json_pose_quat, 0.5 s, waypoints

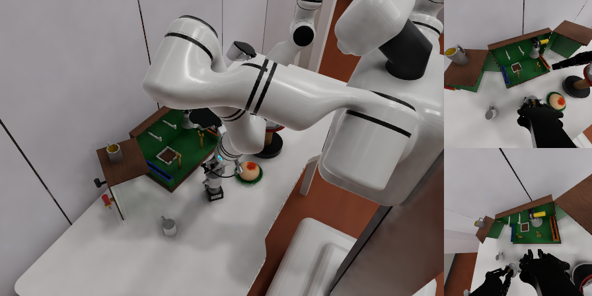R 372 0 161, 43 46 -78, -3 -85 -52, 21. L 316 123 128, 39 -21 -90, -49 -87 0, 14. Camera 6 583 849, 34 -56 -76, -85 -53 0
{"right": {"position": [0.372, 0.000, 0.161], "rotation": [0.262, -0.940, 0.073, -0.208], "gripper": 0.021}, "left": {"position": [0.316, 0.123, 0.128], "rotation": [0.055, 0.942, -0.246, 0.221], "gripper": 0.014}}

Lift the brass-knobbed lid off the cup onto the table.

{"right": {"position": [0.362, 0.006, 0.160], "rotation": [0.254, -0.943, 0.011, -0.215], "gripper": 0.020}, "left": {"position": [0.317, 0.123, 0.144], "rotation": [0.056, 0.943, -0.245, 0.219], "gripper": 0.005}}
